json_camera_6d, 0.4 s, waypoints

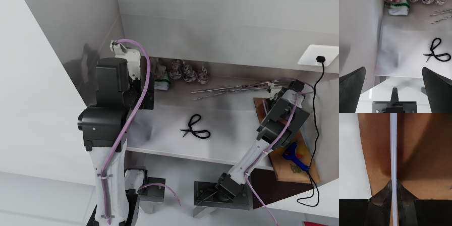R 502 29 1010, 6 22 97, 100 0 -6, 6. L -106 -59 602, 6 -45 89, 100 8 -3, 85. Camera 896, 2 -54 -84
{"right": {"position": [0.502, 0.029, 1.010], "rotation": [0.018, -0.975, 0.221, 0.998, 0.004, -0.061], "gripper": 0.006}, "left": {"position": [-0.106, -0.059, 0.602], "rotation": [0.062, -0.890, -0.452, 0.996, 0.084, -0.030], "gripper": 0.085}}

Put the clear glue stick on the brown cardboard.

{"right": {"position": [0.502, 0.029, 1.010], "rotation": [0.018, -0.975, 0.221, 0.998, 0.004, -0.061], "gripper": 0.038}, "left": {"position": [-0.106, -0.060, 0.602], "rotation": [0.063, -0.890, -0.452, 0.996, 0.087, -0.032], "gripper": 0.085}}
